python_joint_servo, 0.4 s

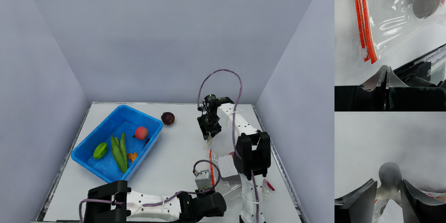R joints 13 126 114 -66 -4 -8, 430 -204 96, 17 10 -98, 35 -93 -4, 35. L joints -82 114 74 -4 -23 -76, 110 -205 75, 48 -59 -65, -11 -77 63, 3. Camera -81 -7 864, 66 2 -75, 2 -100 -1
right.servo_j([0.223, 2.205, 1.985, -1.157, -0.064, -0.137])
right.gripper.move(0.035)
left.servo_j([-1.438, 1.992, 1.285, -0.070, -0.410, -1.326])
left.gripper.move(0.003)

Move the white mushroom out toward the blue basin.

right.servo_j([0.356, 2.121, 1.854, -1.042, -0.045, -0.122])
right.gripper.move(0.000)
